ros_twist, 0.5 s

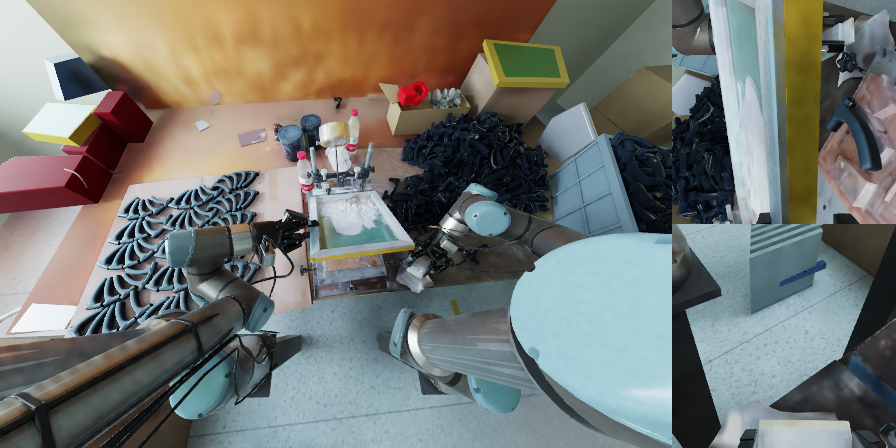R 275 -263 70, -49 40 -77, 56 83 7, 55. L 353 93 239, 36 -81 -46, -47 26 -84, 36. Camera 106 29 741, 46 -1 -89, -1 -100 0

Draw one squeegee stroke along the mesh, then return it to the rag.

right_twist: {linear: {x: 0.036, y: 0.004, z: 0.043}, angular: {x: -0.10, y: -0.33, z: 0.15}}
right_gripper: {position: 0.016}
left_twist: {linear: {x: -0.010, y: -0.001, z: -0.036}, angular: {x: 0.05, y: -0.10, z: -0.13}}
left_gripper: {position: 0.036}
